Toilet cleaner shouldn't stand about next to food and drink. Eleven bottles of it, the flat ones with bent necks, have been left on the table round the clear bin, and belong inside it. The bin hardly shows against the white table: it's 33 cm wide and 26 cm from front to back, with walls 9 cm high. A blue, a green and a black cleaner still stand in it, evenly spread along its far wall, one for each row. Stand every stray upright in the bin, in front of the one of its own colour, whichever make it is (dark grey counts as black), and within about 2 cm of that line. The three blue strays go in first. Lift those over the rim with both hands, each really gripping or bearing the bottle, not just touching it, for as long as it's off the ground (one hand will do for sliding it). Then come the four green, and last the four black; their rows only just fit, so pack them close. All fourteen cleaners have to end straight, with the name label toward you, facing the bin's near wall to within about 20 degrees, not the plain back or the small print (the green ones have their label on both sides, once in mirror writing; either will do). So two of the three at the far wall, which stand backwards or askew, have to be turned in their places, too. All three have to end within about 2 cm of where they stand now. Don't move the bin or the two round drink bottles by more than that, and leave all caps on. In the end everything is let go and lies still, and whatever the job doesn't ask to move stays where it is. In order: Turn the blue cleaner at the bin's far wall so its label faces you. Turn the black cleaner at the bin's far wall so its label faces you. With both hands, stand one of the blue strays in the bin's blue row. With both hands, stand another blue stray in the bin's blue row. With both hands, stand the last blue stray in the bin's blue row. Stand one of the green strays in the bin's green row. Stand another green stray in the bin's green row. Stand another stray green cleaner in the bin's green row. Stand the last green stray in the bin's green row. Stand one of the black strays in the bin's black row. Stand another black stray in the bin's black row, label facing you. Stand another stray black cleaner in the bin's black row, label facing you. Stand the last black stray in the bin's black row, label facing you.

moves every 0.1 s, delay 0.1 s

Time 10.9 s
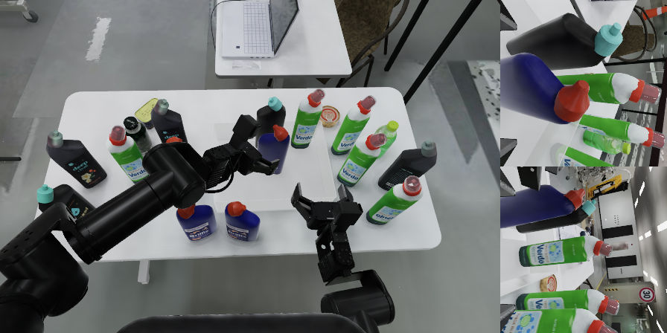C562 R547675337497516599599512501107e566651198 L516679361561555557568500427107e425626269

R487495517489508500500e502504527 L473479492
R489494514492506500500e511503527 L475481495
R490494515493504498500 L476481495
R490497514492505499500 L474479493
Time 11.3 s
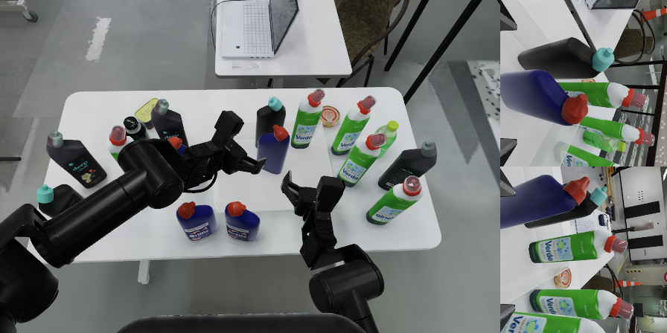C562 R543676342508532594599509488107e564652207 L507671358562555557568499427107e414623266

R487496515492506501500e494502530 L470477494
R488495514492506501500e499500531 L469477494
R491495514493504500500 L470476493
R491495513494504501500 L470476493
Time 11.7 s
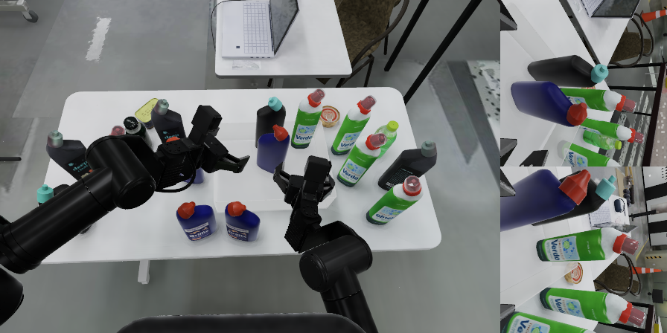C562 R539676346516544588597507478107e562653218 L495663355561555557568499427107e404619262

R492497509495503501500e499498522 L471476493
R494497508497502501500e508497520 L471476494
R497498507497501499500 L472477494
R492498509494503500500 L473477495
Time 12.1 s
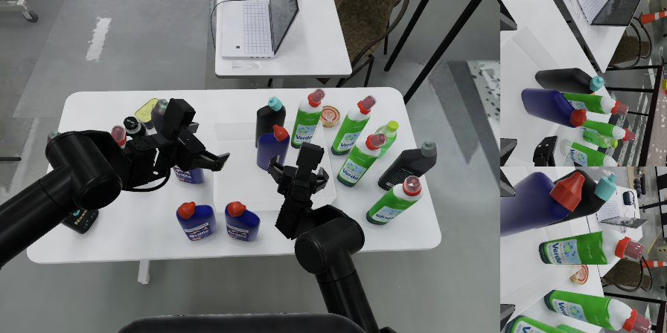C562 R537676349520551584596506474107e560652226 L484654351562555557568499427107e394614257

R487497511492505501500 L474478494
R480494515490507503500e487490541 L485486497
R475494516488508504500e496485550 L494494500
R485491515494504501500
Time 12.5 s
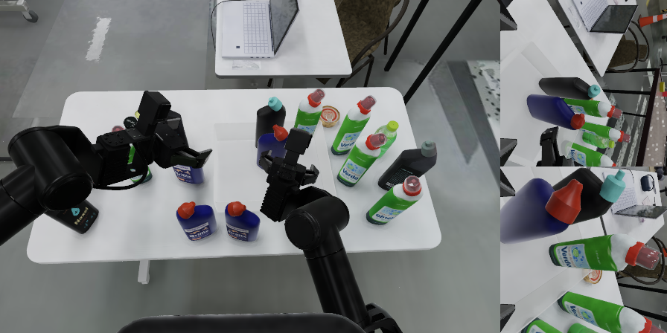C562 R531677352525564573593504465107e554650236 L476648350561554557569500427107e388609253

R487490512496503500500 Le501504499
R484496506494504501500 Le501504499
R481494508495503502500
R487494507496502501500
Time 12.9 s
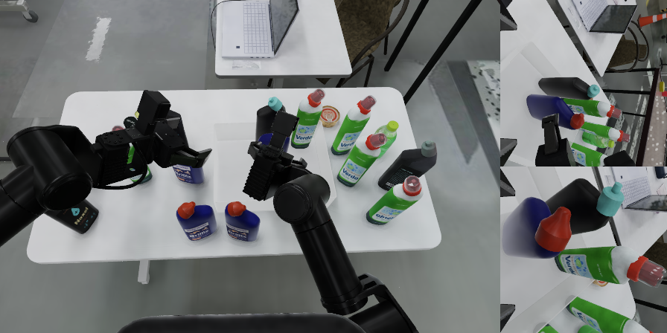C562 R524675355528570565591502459107e553646248 L476648350561554557568500427107e388610253

R492496505
R493497504499501500500
R492498502498502501500e506492513
R492497502498501501500e507491514
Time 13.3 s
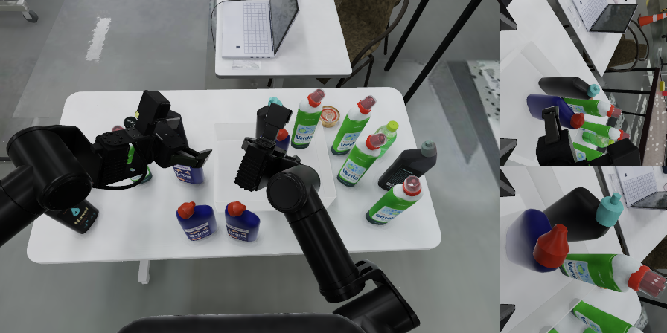C562 R520674356529573562590501457107e552643253 L476648350561554557568500427107e388610253

R496496503498501499500
R495497503
R492497502499501501500
R495499501e506495508
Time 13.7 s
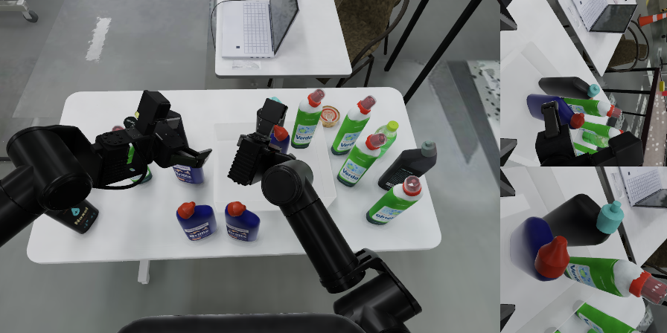C562 R518673357530575559589500455107e553640257 L476648350561554557568500427107e388610253

R498499501e508495507
R504499502
R502499501
hold
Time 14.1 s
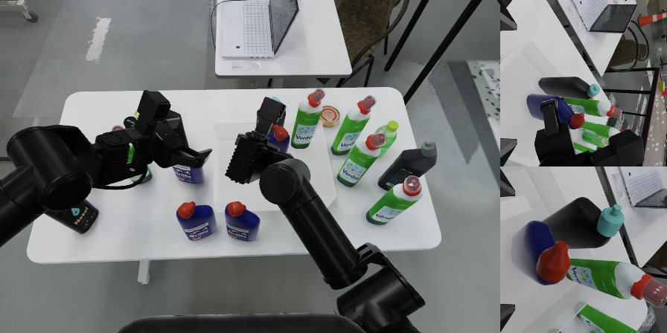C562 R517673357529576559589501455107e554639259 L476648350561554557568500427107e388610253

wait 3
R504509507
R508518514500499499500
R511524518
R512525520e508488515
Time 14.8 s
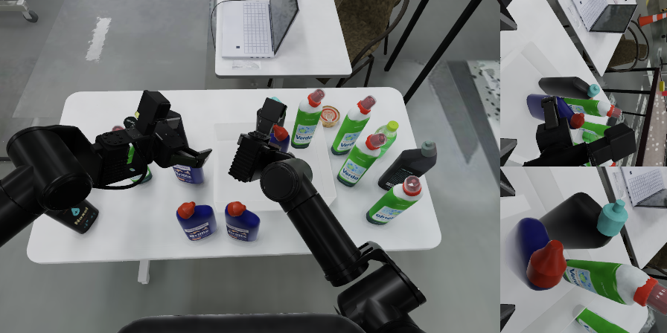C562 R519678361529575559590500456107e555638260 L476648350561554557568500427107e388610253

R510521516e508488515
R512514515
R505506508500500500460
R500501502500500500460
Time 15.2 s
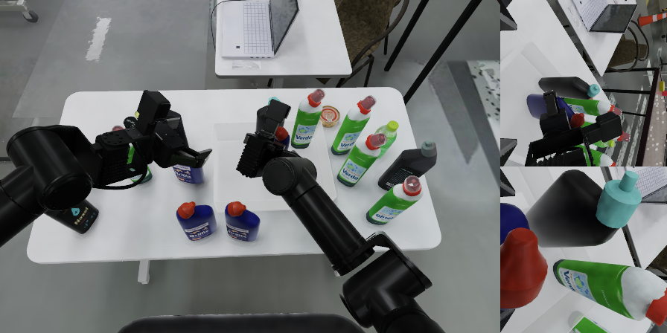C562 R523686367529575559589500455103e556634265 L476648350561554557568500427107e388610253

R498499501500499500460
R499501500500499500460
R499500500500500500460
R499500500500500500460
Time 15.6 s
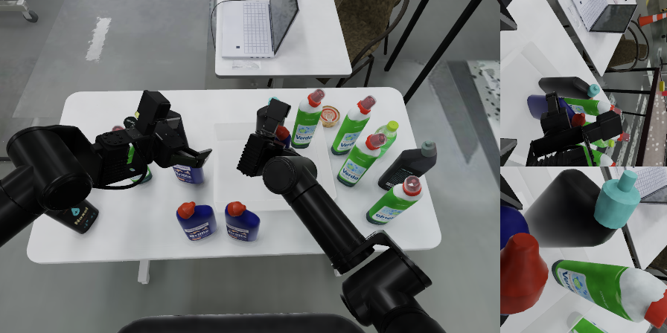C562 R523686367529575559590500456087e556634265 L476648350561554557568500427107e388610253

R499492499
R499483499
R499477501501497501490e515495505
R500476502502496501490e519493506
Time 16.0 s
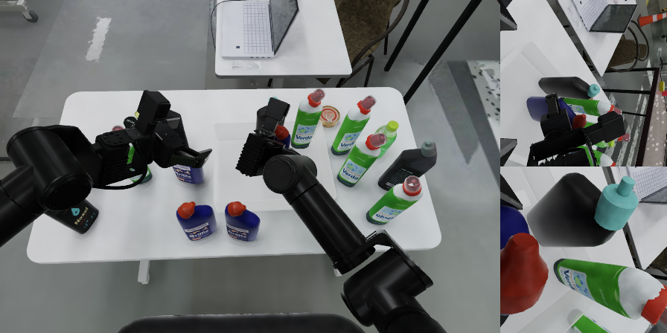C562 R522684366528576558590499457088e557634265 L476648350561554557568500427107e388610253

R503472502502493499490
R501469500502490500490
R499465499502486500490
R500464498502484500490
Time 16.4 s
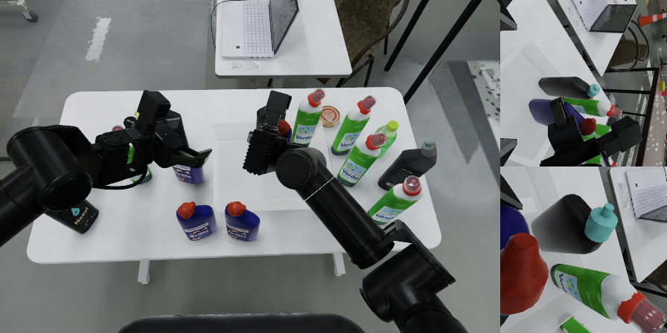C562 R521675364520577561595499469088e566632267 L476648350561554557568500427107e388610253

R501468499503483501490
R502474499503482501490
R503481498502482500490e529484504
R503485498502482499490e527483504
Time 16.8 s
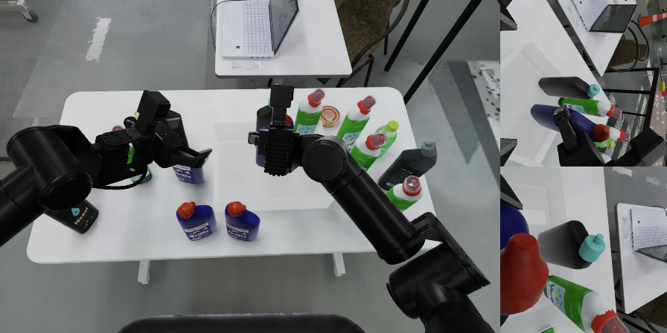C562 R520666361502577564600500496088e576628267 L476648350561554557568500427107e388610253

R502490499502482499490
R501493499502483500490
R502497498502483500490
R502499498502482500490
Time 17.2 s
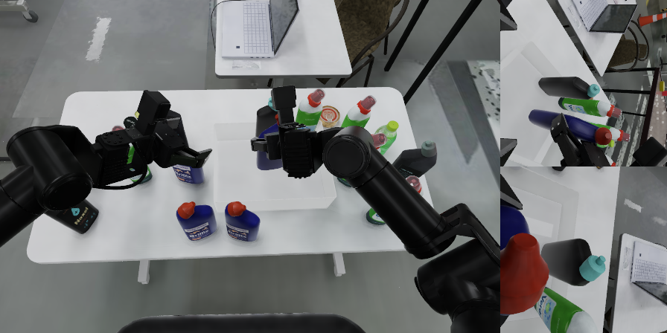C562 R519666359485576563597501523088e585623268 L476648350561554557568500427107e388610253

R502501498501482499490
R501502498501482499490
R500502499502482500490
R501502498502482500490
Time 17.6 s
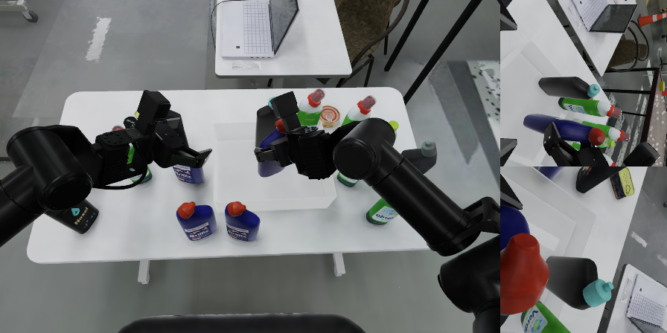C562 R518669356468576556587501549088e591618268 L476648350561554557568500427107e388610253

R500502498502482500490
R499502499502482500490
R499502499502482501490
R501502499502482500490
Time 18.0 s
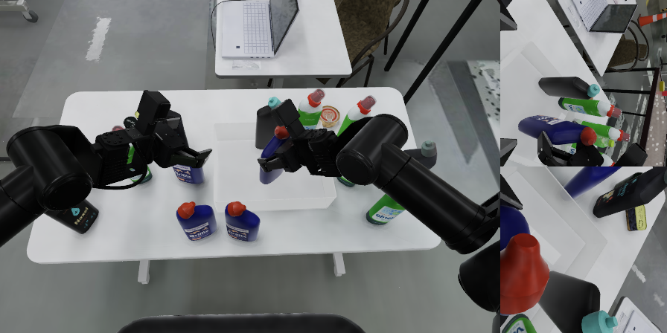C562 R518673353453576545570501571088e596613269 L476648350561554557568500427107e388610253

R501502499501483500490
R500502500501482500490
R499501500502482501490
R500501499502482501490
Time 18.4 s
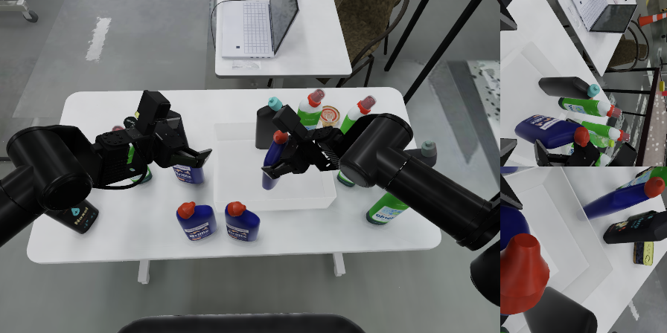C562 R518677351443576530548501588088e597609270 L476648350561554557568500427107e388610253

R500501499502482500490
R499501500501482500490
R497500500501482501490
R497500500502482501490e488503507
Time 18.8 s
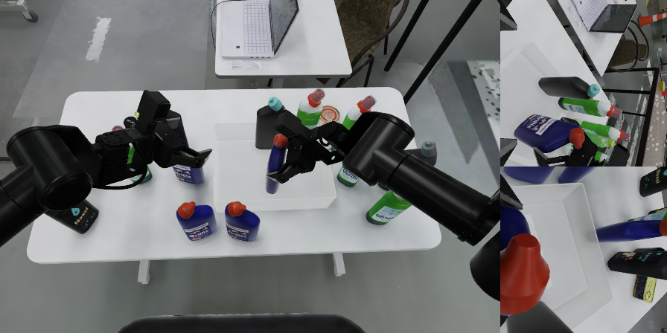C562 R518680349437576514522501597088e596608272 L476648350561554557568500427107e388610253

R498498501501490501490
R496498500500490501490
R496498498501483501490
R497500500501482501490
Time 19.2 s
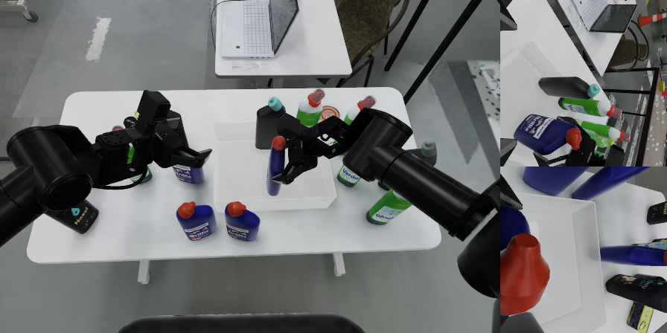C562 R519681347435576498498501600088e590609275 L476648350561554557568500427107e388610253

R497499501501483501490
R496498502501487501490
R496497502501490501490
R496496502501494501490
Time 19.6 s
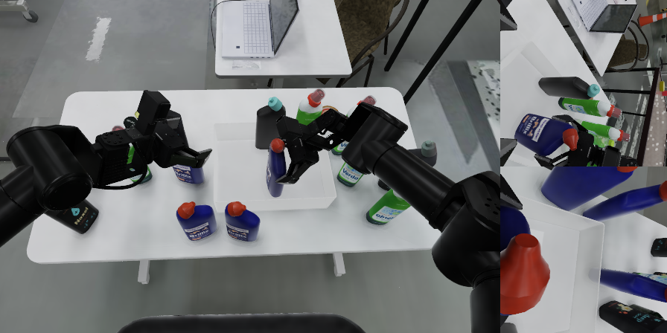C562 R519683346436576486479501598088e583610278 L476648350561554557568500427107e388610253

R496496503
R496495503
R497495502
R497495502
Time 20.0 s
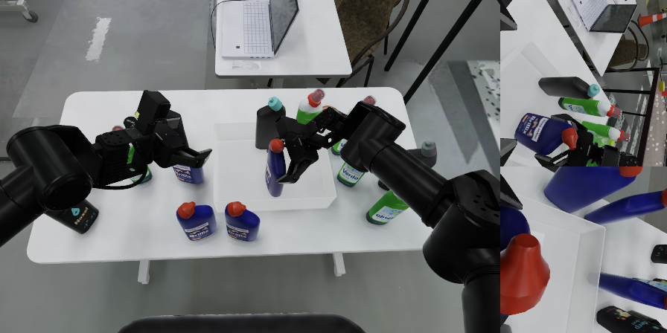C562 R519683346437576484476501597088e581610279 L476648350561554557568500427107e388610253

R497495502
R498496502
R499497501
R499498501
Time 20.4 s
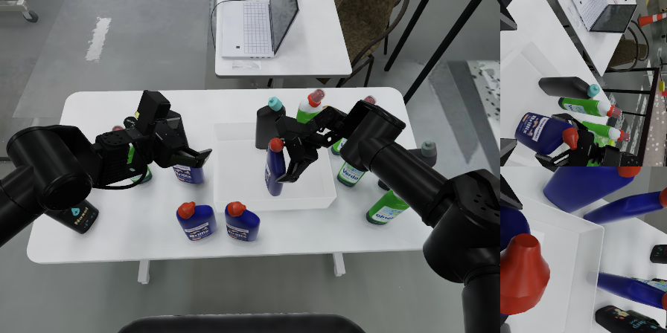C562 R518682346437576484476500597088e581610279 L476648350561554557568500427107e388610253

hold
hold
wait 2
R500503500
R499507500
